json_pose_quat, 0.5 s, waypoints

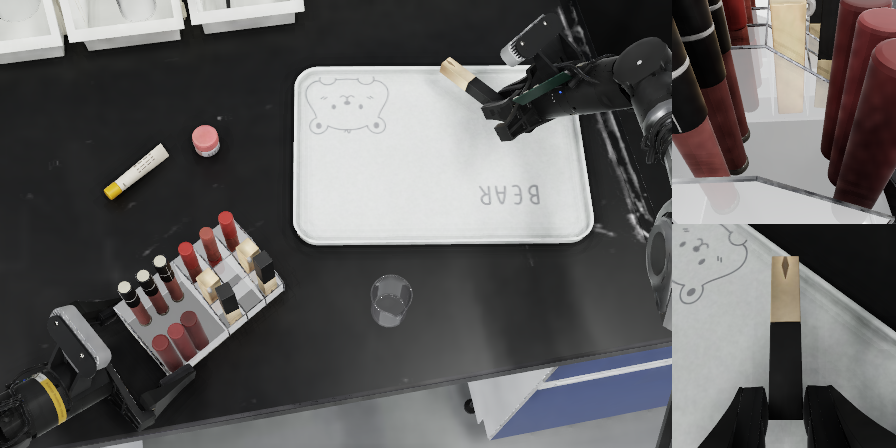R 531 -294 68, 43 49 -76, 63 -77 -14, 16. L 312 167 27, 47 -78 -41, -85 -52 1, 93. Camera 0 8 968, 41 -7 -91, -17 -99 0
{"right": {"position": [0.531, -0.294, 0.068], "rotation": [0.175, -0.891, -0.294, -0.299], "gripper": 0.016}, "left": {"position": [0.312, 0.167, 0.027], "rotation": [0.267, 0.735, -0.408, 0.471], "gripper": 0.093}}

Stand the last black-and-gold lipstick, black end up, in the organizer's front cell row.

{"right": {"position": [0.474, -0.199, 0.117], "rotation": [0.325, -0.931, 0.004, -0.165], "gripper": 0.001}, "left": {"gripper": 0.086}}
